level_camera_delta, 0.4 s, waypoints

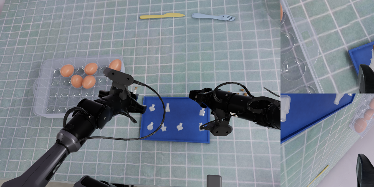R 3 750 307, -73 50 46, -62 -77 -15, 13. L -183 751 321, 24 83 51, 91 0 -42, 14. Camera 863, -19 90 39, 98 21 0

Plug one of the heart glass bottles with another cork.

R540504524496520484501 L438510497486494513494
